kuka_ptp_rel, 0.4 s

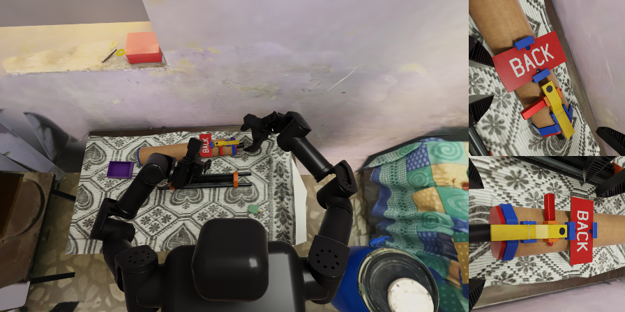R joints -60 -31 61 -72 -13 23 70, 544 -60 88, -3 64 -77, 100 5 0, 94. L joints -34 39 -31 -116 111 72 66, 448 110 111, 49 -26 -83, -45 -90 2, 33. Camera 72 -13 1153, 35 -1 -94, -4 -100 -1

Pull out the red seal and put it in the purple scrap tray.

R: PTP_REL {A1 0.04, A2 0.00, A3 0.00, A4 0.02, A5 0.01, A6 -0.02, A7 0.06}
L: PTP_REL {A1 -13.55, A2 -2.42, A3 -22.48, A4 0.22, A5 1.74, A6 -32.32, A7 9.12}
L: GRIP(31.5)
